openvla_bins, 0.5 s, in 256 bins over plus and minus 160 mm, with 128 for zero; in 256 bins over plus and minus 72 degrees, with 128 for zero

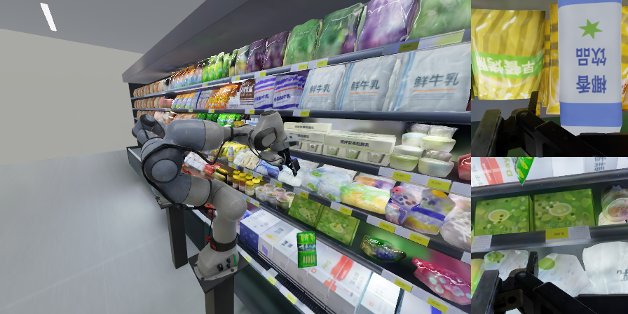R 273 82 887, 39 78 49, -56 -22 80, 88. L -291 -140 1797, 61 10 78, -76 -18 62, 88. Camera 993, 0 -96 -27

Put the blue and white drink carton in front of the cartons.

128 128 128 128 128 128 255 129 127 129 128 128 128 29
